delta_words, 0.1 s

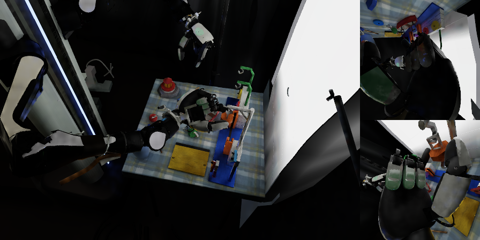R 139 567 445, 90 34 -26, -28 0 -96, 35, tips 49 107 69, 59 54 81, 27 85 -4, 45 78 -12, 57 81 -32. L 44 659 821, -45 49 -75, 88 10 -46, 55, tips 35 -114 75, 40 -36 83, 18 -76 6, 34 -76 -8, 48 -75 -21. Camera 815, 0 79 61, 100 0 0

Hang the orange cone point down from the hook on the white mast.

R down 2 away 1 tipaway 0 close 15t500500500i500500500 L right 0 open 6t500500500i500500500
